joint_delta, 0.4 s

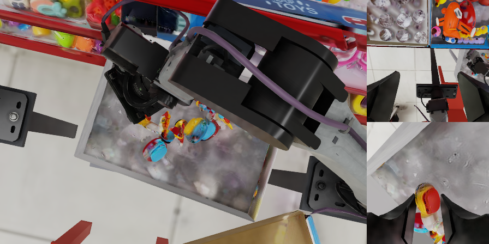R joints 71 144 64 9 -14 28, 66 70 47, -13 37 -92, 69 -63 -36, 36. L joints 12 86 109 -87 5 9, 276 360 538, 45 1 -89, 3 -100 1, 87. Camera -5 5 948, 7 -2 -100, 22 -98 4

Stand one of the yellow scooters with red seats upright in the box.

R504416470512497417464
